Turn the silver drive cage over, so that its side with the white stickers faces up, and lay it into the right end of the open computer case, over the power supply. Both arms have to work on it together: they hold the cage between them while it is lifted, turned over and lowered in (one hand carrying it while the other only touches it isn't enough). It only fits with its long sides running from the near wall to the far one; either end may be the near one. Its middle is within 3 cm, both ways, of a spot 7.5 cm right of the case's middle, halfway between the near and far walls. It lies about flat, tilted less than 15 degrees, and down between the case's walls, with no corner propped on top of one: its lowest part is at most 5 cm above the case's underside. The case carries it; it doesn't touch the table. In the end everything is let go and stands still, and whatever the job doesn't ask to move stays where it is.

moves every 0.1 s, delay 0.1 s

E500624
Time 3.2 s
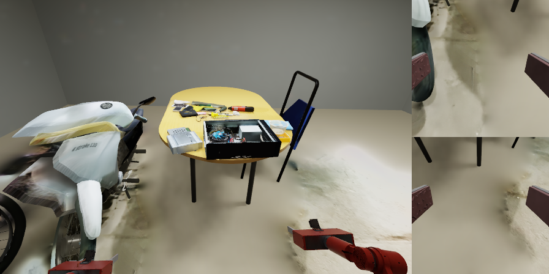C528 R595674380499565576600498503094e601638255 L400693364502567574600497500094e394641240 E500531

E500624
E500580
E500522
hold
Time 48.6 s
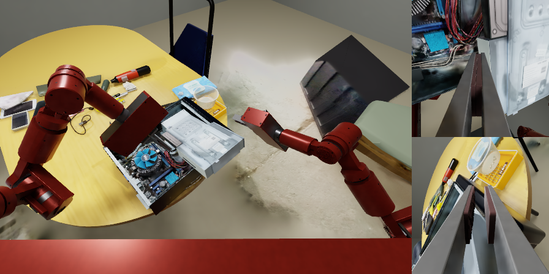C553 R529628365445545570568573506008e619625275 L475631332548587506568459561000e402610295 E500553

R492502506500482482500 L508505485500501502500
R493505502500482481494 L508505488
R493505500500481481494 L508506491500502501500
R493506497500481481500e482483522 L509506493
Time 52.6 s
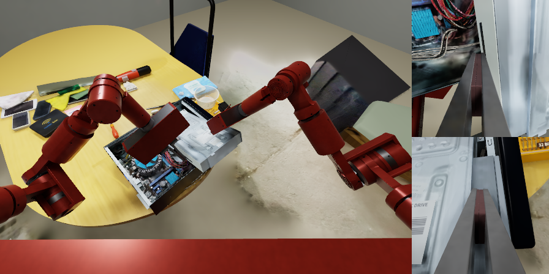C553 R510636360459585534577511563000e589605300 L485638329542591501573466560000e410608297 E500553

R491497502 L498496509
R489498503e485500497 L498497509
R490498503e484501495 L498497509501499499500
R490498501 L498497508
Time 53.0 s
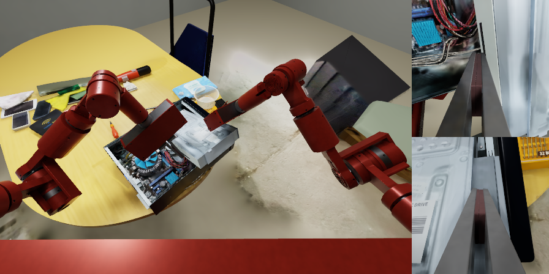C553 R508636363459585534576511564000e586604301 L484638331541591501572467560000e407606298 E500553

R490499501500499501500 L498497508
R491498502 L499497508
R492498502 L500497507502499498500
R492498501e489499498 L500498507
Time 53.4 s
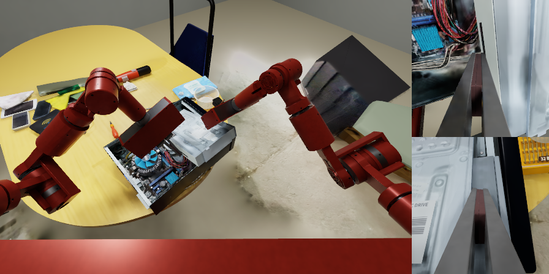C553 R506636365459585534576511564000e583604300 L482638333541591501572467561000e406606299 E500553

R492498500499499501500e489500497 L499498507
R492499499 L500497507
R492499500 L500497506
R493498500 L500497506
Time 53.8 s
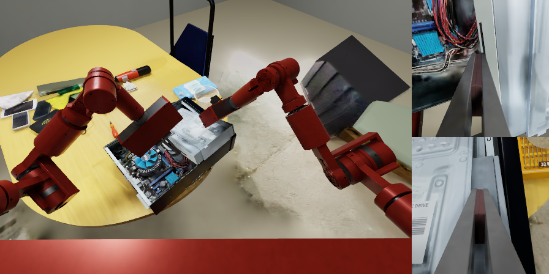C553 R504636367459584534576511564000e580603300 L481638335542591501571466561000e405606299 E500553

R493498500 L500497506
R494499499 L501497505
R494499498 L501498505
R493499499499499502500e492501496 L501498506
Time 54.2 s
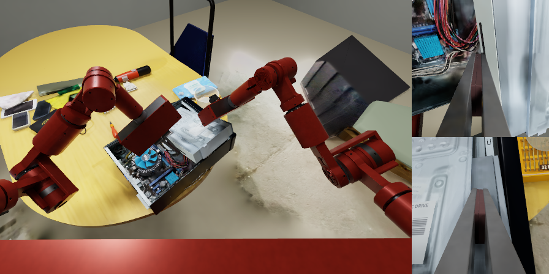C553 R503636368459584534576511564000e579602300 L480638336542591502571466561000e405606299 E500553

R492499499e490500496 L501498506
R492499499 L500498506
R493499499 L500498506
R493499499 L500497506501499499500
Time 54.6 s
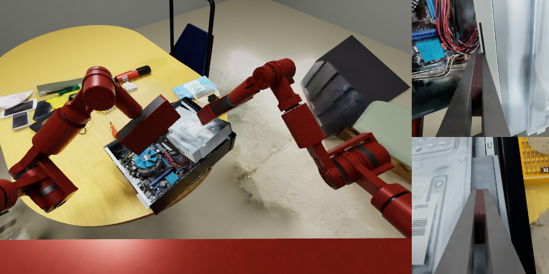C553 R502636369458584534575511565000e577602300 L479639337542591501571466561000e404605299 E500553

R493499499 L500497505
R494498498 L501497504
R495498497 L502497504
R496498496 L503497504
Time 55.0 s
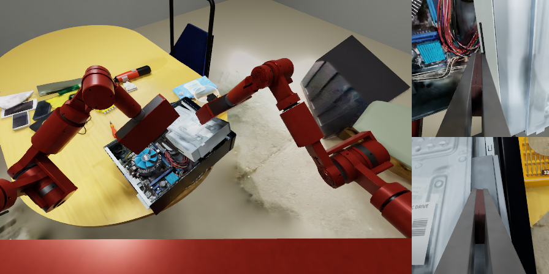C553 R501637370458584534575512565000e576601300 L478639338542591501571466562000e404605299 E500553

R496498496 L503497503
R496499496 L503497503
R496499497 L503497503
R496498497 L502497503
R495498496 L502496504
R495498496 L503497503
R496498496 L503497503
R496498497 L503497504
R496499497 L503497503
R495499496 L503497503
R495498496 L502497503
R496500497 L502498503
R496502497 L502500504
R495502497 L502500504
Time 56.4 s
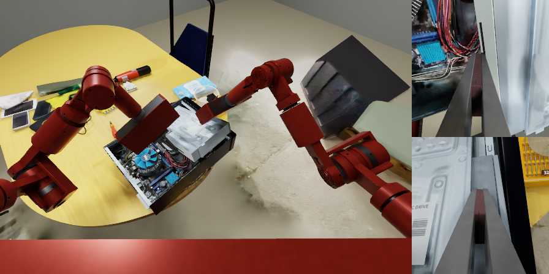C553 R501637370458584534575511565000e576602300 L478639338542591501571466562000e404605299 E500553

R495502497499499501500 L502500504
R495502497 L502501504
R495502497 L503501504
R495502497 L503501504
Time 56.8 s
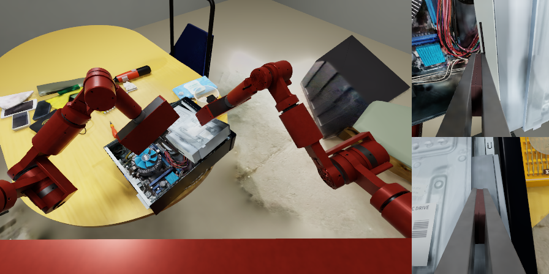C553 R501638370458584534575511565000e576602300 L478641338542591501571466562000e403606298 E500553

R495502496 L502501504
R496502496 L502500503
R496502496 L503501503
R496502497 L503501504
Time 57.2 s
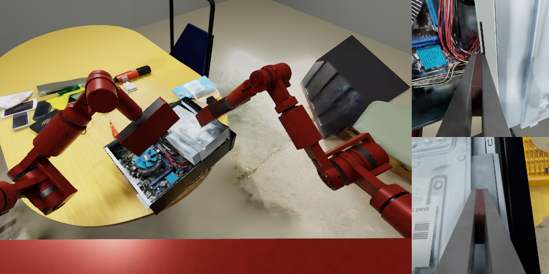C553 R501640370458584534575511565000e576603299 L478642338542591501571467562000e403607298 E500553

R496502497 L503500504
R496502496e495504495 L503500503
R497502495e495504495 L503501502
R497502495 L504501502
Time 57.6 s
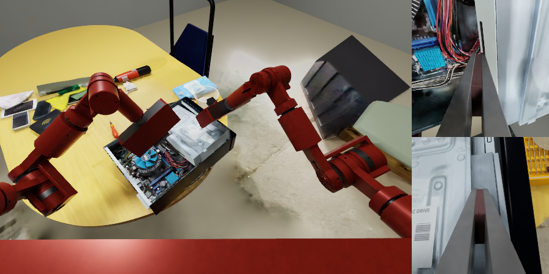C553 R501641370458584534575511565000e576604298 L478644338542591501571466562000e403607297 E500553

R497502495 L504500502
R497502495 L504499502
R497502495 L504500502
R497502496 L504500503
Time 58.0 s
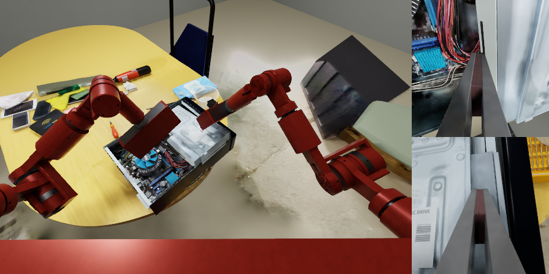C553 R502643370458584534575512565000e576605297 L478645337542591501571467562000e403608297 E500553

R497502496 L504500502
R497502495 L504500502
R496502495 L504501502
R496502496 L503501503
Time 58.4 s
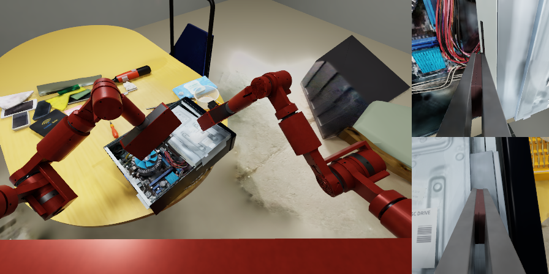C553 R502644369457584534575512565000e576606297 L479647337542591501571466562000e403609296 E500553

R496501497 L502500503
R496502497 L503500503
R496502496 L503500503
R496502496 L503500503
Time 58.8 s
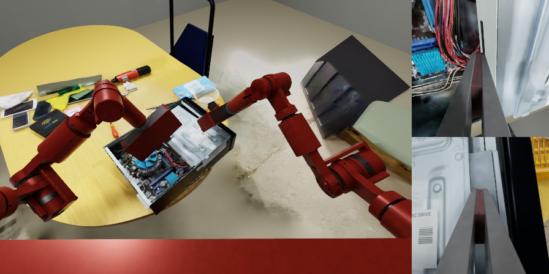C553 R502645369457584534575512565000e576606296 L479648337542591501571466562000e403610295 E500553

R496502497 L503501504
R496502497 L503501504
R496502496 L502500503
R495503496 L502500503
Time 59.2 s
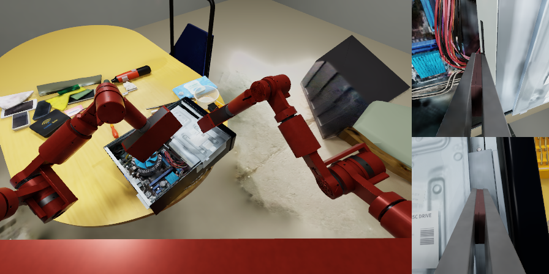C553 R502646369457584534575512565000e576607296 L479650337542591501571467562000e403610295 E500553

R496502496 L503500504
R496502496 L503500504
R500500500500500500500 L500500500500500500500
R500500500 L500500500
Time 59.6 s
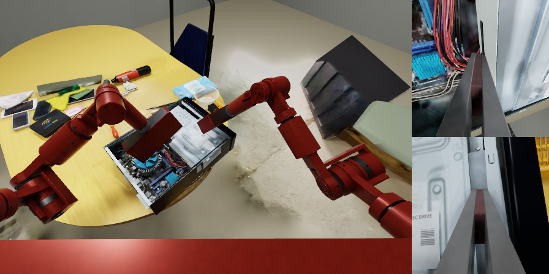C553 R502647369457584534575512565000e576607295 L479650337542591501571467562000e403611295 E500553

L505498507
R499500500 L502498503
R499500499 L500498501
R499499499 L500498501
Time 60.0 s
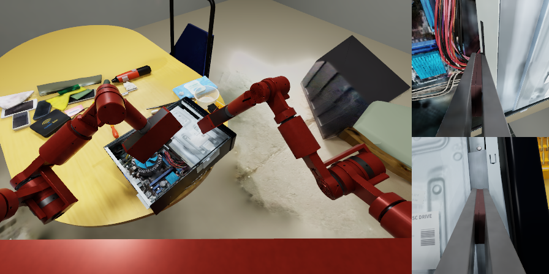C553 R502647370457584534575512565000e576607296 L479650337542591501571466562000e403611295 E500553

hold
hold
R501500500 L499499499
R502500502 L497499497
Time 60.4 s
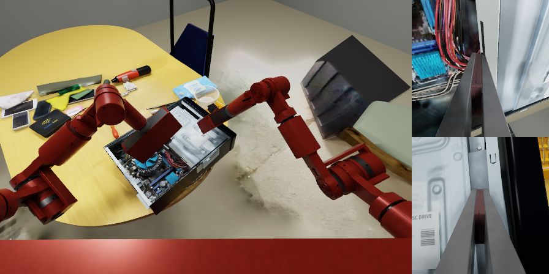C553 R502647370457584533574512566000e577607296 L479650337543590502570466562000e403611294 E500553

R502497502 L495496496
R502494502 L494494495
R502487501 L495489496
R502480501 L497483498
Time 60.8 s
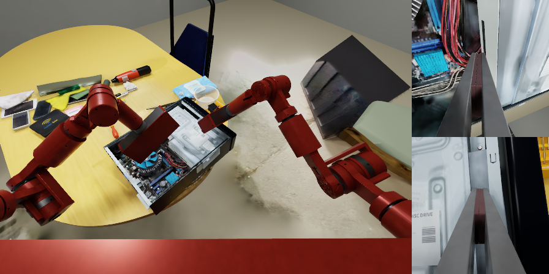C553 R502646369456584532574513566000e577606296 L478648336543590503570464562000e401611294 E500553

R503473500 L496476500
R505470499 L495473500
R509465497 L493467501
R513462496 L491463502
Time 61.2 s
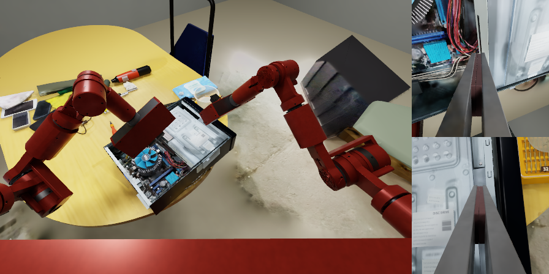C553 R504635369456584532574513566000e578602300 L475637336543590503570464562000e401607298 E500553

R518464495 L490462505
R521466494e504493505 L488462507
R519474495e502495503 L489470506
R514482495 L492479505
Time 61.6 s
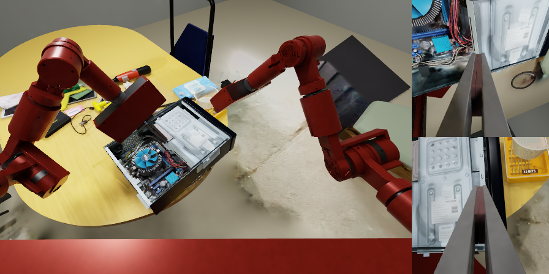C553 R512620367456584532574514566000e580599303 L471622337544590504570464561000e400598303 E500553

R507491498 L496490503
R502497500 L499497501
hold
hold
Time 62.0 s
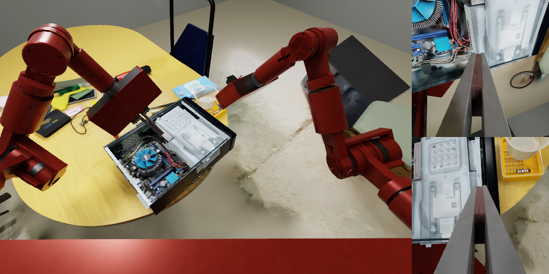C553 R515617366456584532574513566000e581598303 L470618338544590504570463561000e400595305 E500553

hold
hold
hold
hold
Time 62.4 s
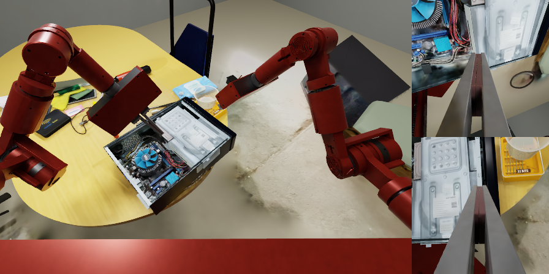C553 R515617366456584532574513566000e581598303 L470618338544590504570463561000e400595305 E500553

hold
hold
hold
hold
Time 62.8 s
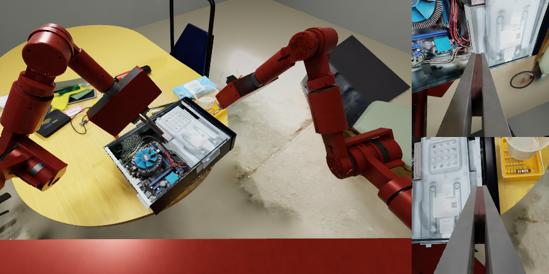C553 R515617366456584532574513566000e581598303 L470618338544590504570463561000e400595305 E500553

hold
hold
hold
hold
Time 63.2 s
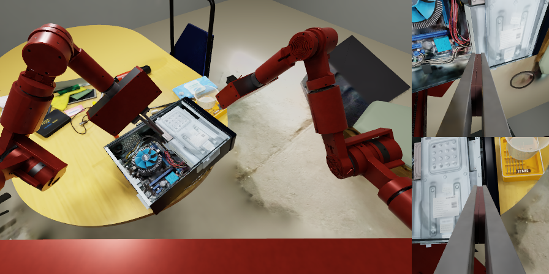C553 R515617366456584532574513566000e581598303 L470618338544590504570463561000e400595305 E500553

done
